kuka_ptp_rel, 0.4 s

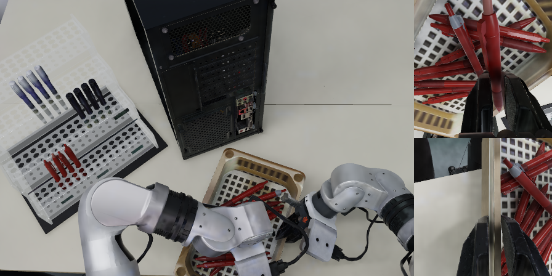R joints -69 -59 76 20 15 -63 63, 213 -76 76, -33 56 -76, 29 82 49, 9. L joints -118 35 -93 -32 -19 34 -75, 193 19 121, 9 15 -98, -37 92 11, 10. Camera 20 3 868, 45 8 -89, 5 -100 -7

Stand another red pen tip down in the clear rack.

R: GRIP(0.0)
L: PTP_REL {A1 0.63, A2 4.55, A3 1.38, A4 -2.48, A5 -1.55, A6 5.30, A7 3.46}
L: GRIP(0.0)
